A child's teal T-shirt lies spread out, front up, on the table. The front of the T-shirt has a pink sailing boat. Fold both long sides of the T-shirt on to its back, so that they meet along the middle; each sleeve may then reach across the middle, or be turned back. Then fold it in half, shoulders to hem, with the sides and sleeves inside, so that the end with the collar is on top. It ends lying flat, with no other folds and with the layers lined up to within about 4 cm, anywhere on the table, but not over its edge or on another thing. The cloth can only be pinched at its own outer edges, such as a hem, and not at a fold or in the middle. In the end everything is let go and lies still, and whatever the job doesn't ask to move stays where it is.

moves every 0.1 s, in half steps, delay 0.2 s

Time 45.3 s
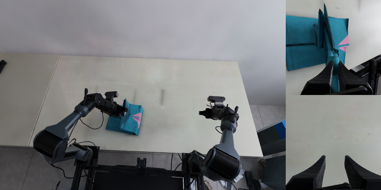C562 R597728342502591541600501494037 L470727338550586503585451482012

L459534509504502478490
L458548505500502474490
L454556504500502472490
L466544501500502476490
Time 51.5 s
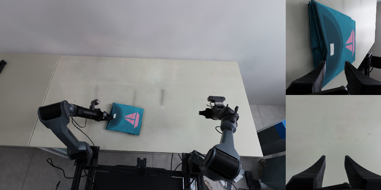C562 R597728342502591541600501494037 L452751341578563502562424482040

L489408517511502515500
L512400525516504523500
L531414532518504529500
L537430533521504532500
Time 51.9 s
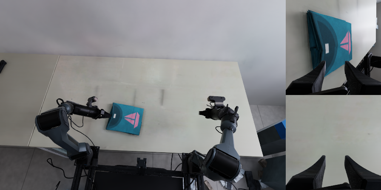C562 R597728342502591541600501494037 L450739344573568506568430477040

L524460524514500523500
L508480519509498513500
L499492514506496505500
L497494514506498503500
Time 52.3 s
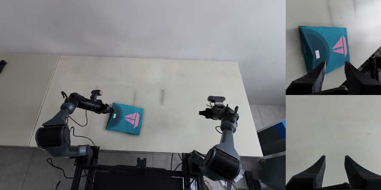C562 R597728342502591541600501494037 L455731346564576508575440472040

L499494514508498501500
L499494512506498502500
L499494510
L501496508
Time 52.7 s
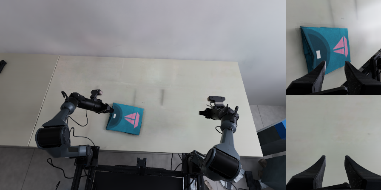C562 R597728342502591541600501494037 L454730347563577510576442471040

L500498504
hold
hold
hold
